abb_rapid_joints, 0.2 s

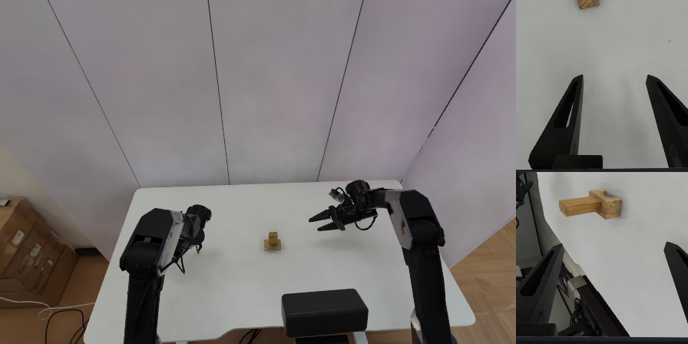R joints 4 143 -93 29 58 8, 434 -162 104, 6 85 -52, 8 -53 -85, 83. L joints -13 132 -72 24 40 -81, 392 350 73, 23 61 -76, 94 -34 1, 53. Camera -57 80 892, 69 -5 -72, -6 -100 0
T_ROB_R: MoveAbsJ [4.1,143.2,-93.5,29.4,58.2,7.6], vmax, fine, tool0;
T_ROB_R: g_MoveTo 82.5;
T_ROB_L: MoveAbsJ [-12.7,131.9,-72.3,23.8,39.9,-81.1], vmax, fine, tool0;
T_ROB_L: g_MoveTo 53.1;

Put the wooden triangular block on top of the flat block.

T_ROB_R: g_MoveTo 83.3;
T_ROB_L: MoveAbsJ [-7.3,133.9,-74.9,24.4,39.9,-81.3], vmax, fine, tool0;
T_ROB_L: g_MoveTo 54.4;
